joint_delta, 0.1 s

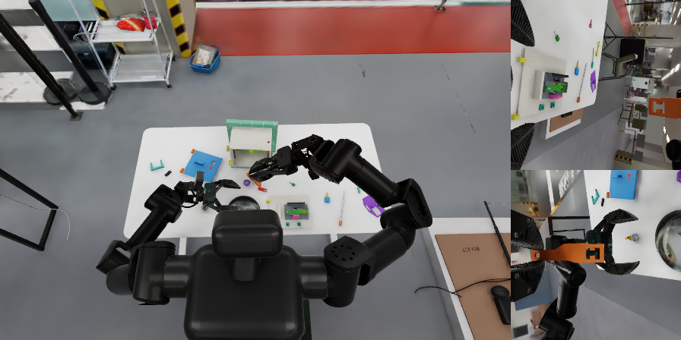R joints -61 -54 43 -124 116 -54 -46, 367 -4 349, -9 85 -53, -99 -2 12, 14. L joints -10 42 -27 -101 30 9 -61, 369 34 138, 1 -97 -24, -99 -4 13, 88. Camera -122 -30 1256, 49 1 -87, 1 -100 -1

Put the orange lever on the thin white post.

R476493542488562479464486 L494489484490478512520501
